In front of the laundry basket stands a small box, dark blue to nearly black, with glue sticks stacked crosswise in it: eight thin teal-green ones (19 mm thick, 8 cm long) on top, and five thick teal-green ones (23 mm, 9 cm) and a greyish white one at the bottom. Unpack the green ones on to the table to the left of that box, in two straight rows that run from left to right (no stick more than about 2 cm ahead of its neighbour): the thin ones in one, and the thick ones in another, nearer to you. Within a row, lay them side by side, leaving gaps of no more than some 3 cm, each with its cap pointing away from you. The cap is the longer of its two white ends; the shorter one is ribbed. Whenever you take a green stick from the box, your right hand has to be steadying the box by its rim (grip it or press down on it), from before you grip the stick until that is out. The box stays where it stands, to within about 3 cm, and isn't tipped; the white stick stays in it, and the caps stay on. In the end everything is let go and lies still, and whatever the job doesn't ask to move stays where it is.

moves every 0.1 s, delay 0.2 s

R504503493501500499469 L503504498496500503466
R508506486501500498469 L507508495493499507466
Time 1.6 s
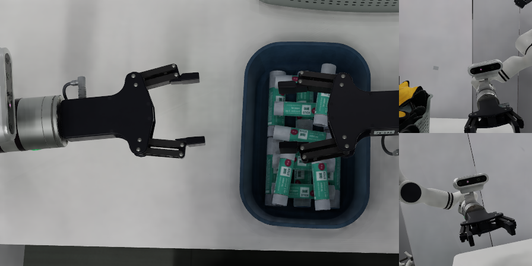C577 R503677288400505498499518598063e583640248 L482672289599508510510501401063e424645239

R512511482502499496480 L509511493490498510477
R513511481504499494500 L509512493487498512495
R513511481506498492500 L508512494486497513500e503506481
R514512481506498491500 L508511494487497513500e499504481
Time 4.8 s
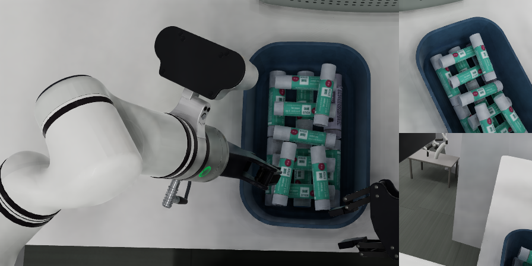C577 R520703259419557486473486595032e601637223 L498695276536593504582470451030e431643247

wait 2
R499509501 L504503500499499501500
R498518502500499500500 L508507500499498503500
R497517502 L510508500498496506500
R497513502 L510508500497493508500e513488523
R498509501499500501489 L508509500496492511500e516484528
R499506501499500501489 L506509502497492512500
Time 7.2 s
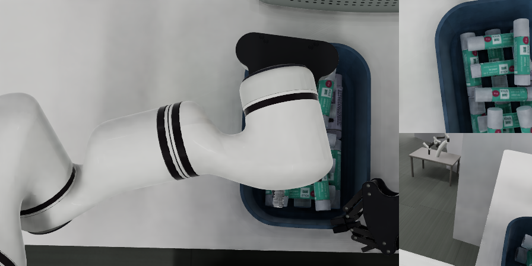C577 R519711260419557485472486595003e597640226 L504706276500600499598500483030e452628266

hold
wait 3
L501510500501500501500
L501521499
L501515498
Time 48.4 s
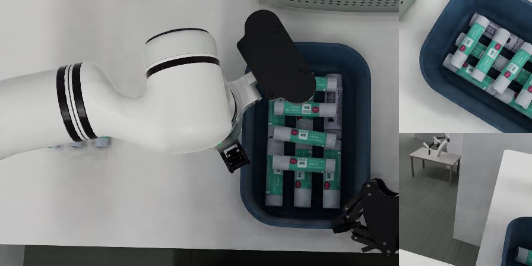C577 R519711260419557485472486595002e597640226 L490704284502600502541501409029e436617273

L522500495500511500500
L519502496500510500500
L519504497500512500500
L523503494499512499500
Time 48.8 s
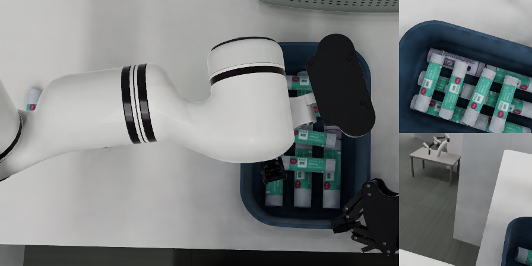C577 R519711260419557485472486595002e597640226 L500704283501600501521501402029e447616274

L512502496499506500500
L509504498500507500500
L509506498500510500500
L510506497500509500500
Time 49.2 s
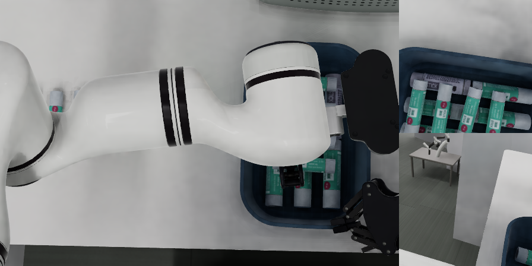C577 R519711260419557485472486595002e597640226 L506706281502600500507500400029e453616274

L508505498500507500500
L505502499500505500500e505493502
L503502499e503493503
L502503501
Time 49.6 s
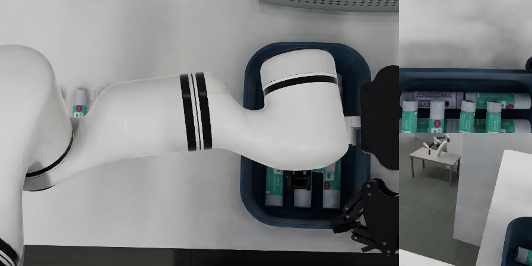C577 R519711260419557485472486595002e597640226 L510708280502600500496500400029e456616273

L501505500500501500500
L502505499
L502505499500502500500
L501503500
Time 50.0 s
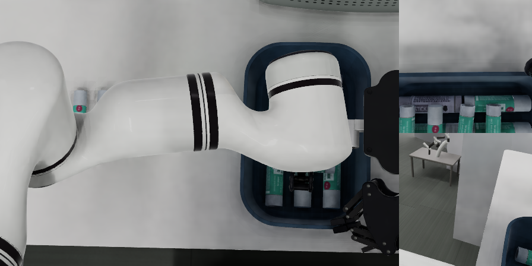C577 R519711260419557485472486595002e597640226 L510710280502600500494500400029e457615274

Le500494503
Le500494503
hold
hold
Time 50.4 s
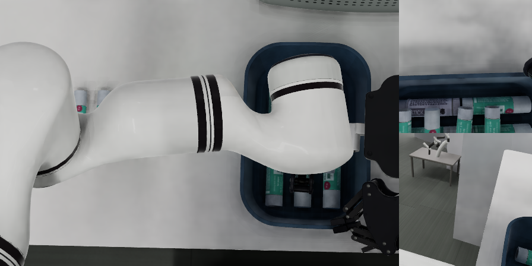C577 R519711260419557485472486595002e597640226 L510711280502600500493500400029e457615274

hold
L501511500500499500500
L501522501
L501521498
L501514498
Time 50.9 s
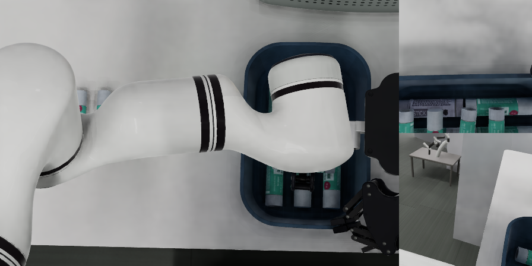C577 R519711260419557485472486595002e597640226 L510715281502600500494501400029e458616273

L501507499499500499472
L500502499499500499472
L501500499500500500483
L501500499500500500483
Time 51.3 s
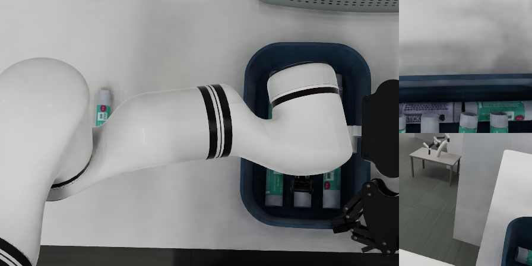C577 R519711260419557485472486595002e597640226 L510718280503600500494500400018e459618271

L501500499500500500483
L500495500
L500489500
L500476500e497481510
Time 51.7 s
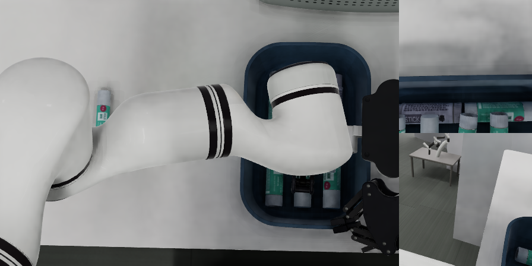C577 R519711260419557485472486595002e597640226 L511718280502600500494500400018e459617272

L500466500e496475512
L500477502
L500493502
hold
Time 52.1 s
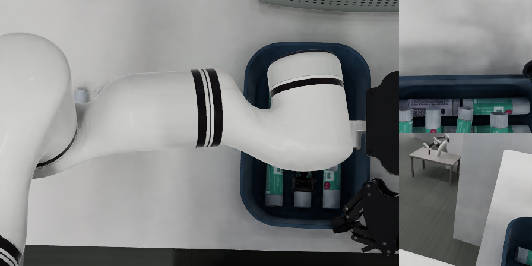C577 R519711260419557485472486595002e597640226 L511708280503600500494500400018e457612275

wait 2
L488494503500506500490
L477489505500512500490
L467491509500515501490
L466493509500518501490
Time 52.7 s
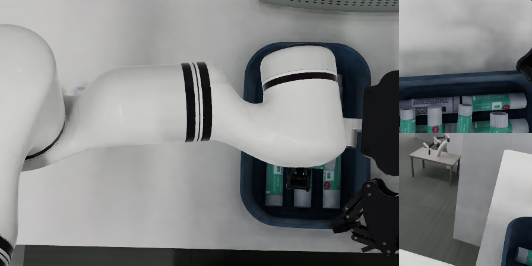C577 R519711260419557485472486595002e597640226 L507705281503600500485500401018e453610276

L464496509500518501490
L464498509500518500490
L465500509500518500490
L465500509500518500490
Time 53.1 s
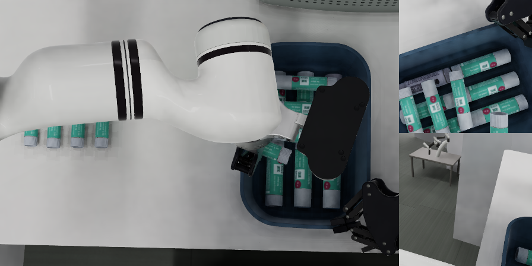C577 R519711260419557485472486595002e597640226 L492703285502600499457500410018e441607278

L465501508500518500490
L465502509500518500490e471500493
L466502508500518500490e472501492
L465501508500518500490
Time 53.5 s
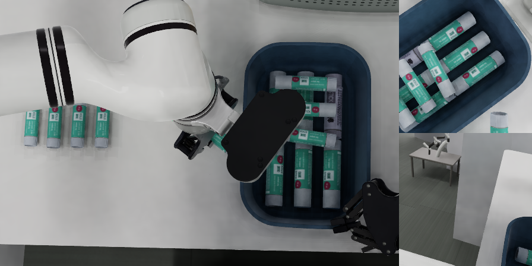C577 R519711260419557485472486595002e597640226 L478704289502600498433500426018e429605277

L465501509500518500490
L465502509500518500490
L466506508500518500490
L467510508500517500490
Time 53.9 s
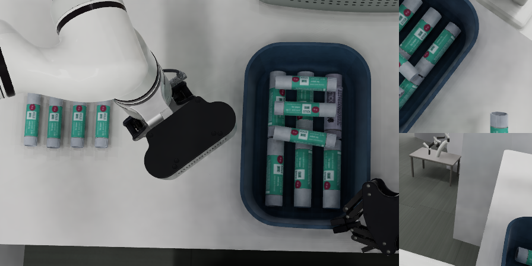C577 R519711260419557485472486595002e597640226 L464704292501600498414500449018e419604274

L471518506500517500490
L475523505500517500490
L486516503500510500490
L494515501500508500490
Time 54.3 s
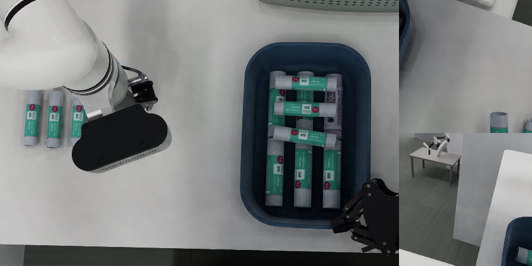C577 R519711260419557485472486595002e597640226 L452711296501600498403500475018e413605271

L497518501500512500490
L494519500499511500490e503516496
L498512501500507499490e501512496
L499510499500505500490
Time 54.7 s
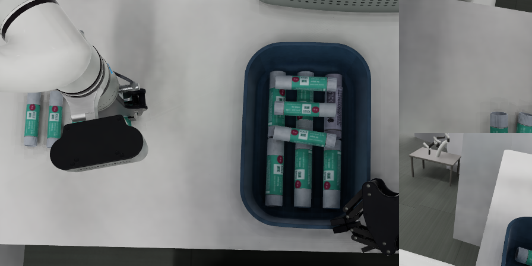C577 R519711260419557485472486595002e597640226 L450717297500600498401500490018e413608270

L500510500500507500490
L500510500500506500490
L500508500500505500490
L500506499500504500490
